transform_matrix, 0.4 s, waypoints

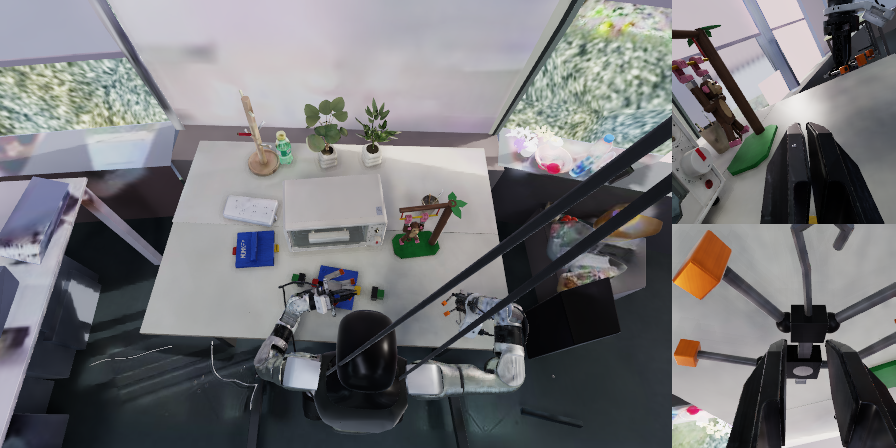R 240 -304 66, 34 10 -94, 20 96 18, 19. L 239 22 106, 23 -96 14, -84 -27 -47, 0. Camera -84 47 1137, 47 3 -88, 5 -100 -1
right matrix: -0.921 0.199 0.335 0.240 0.246 0.964 0.104 -0.304 -0.302 0.179 -0.936 0.066; gripper: 0.019
left matrix: -0.490 -0.840 0.234 0.239 0.007 -0.272 -0.962 0.022 0.872 -0.470 0.139 0.106; gripper: 0.000

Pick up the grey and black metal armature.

right matrix: -0.951 -0.011 0.309 0.251 0.181 0.790 0.585 -0.172 -0.251 0.613 -0.750 0.123; gripper: 0.000
left matrix: -0.490 -0.840 0.231 0.238 0.012 -0.272 -0.962 0.021 0.871 -0.469 0.143 0.107
